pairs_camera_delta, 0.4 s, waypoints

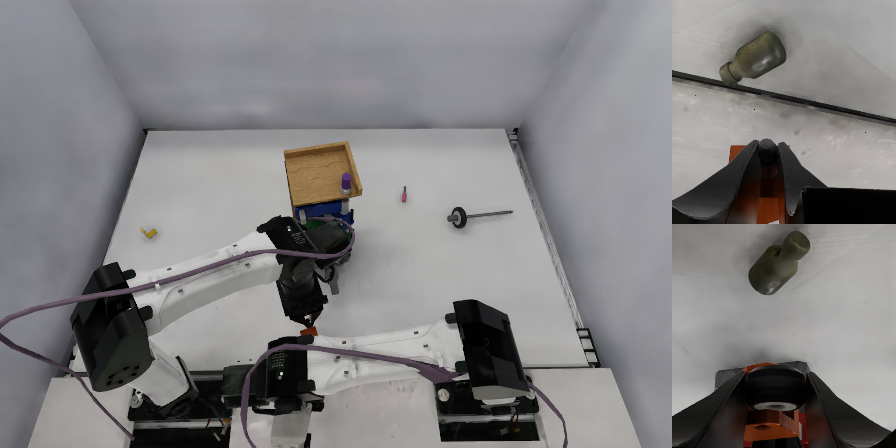R -59 245 718, -1 32 95, -100 -5 1, 28. L -57 186 749, -1 51 86, 95 -27 16, 10. Camera 852, 1 -53 -85

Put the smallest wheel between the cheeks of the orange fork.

R: position x=+2 y=-4 z=+0 rotation rx=+0.6 ry=+1.1 rz=+0.7 grip=-28 | L: position x=-4 y=+3 z=-2 rotation rx=-1.1 ry=-0.4 rz=+0.9 grip=-10
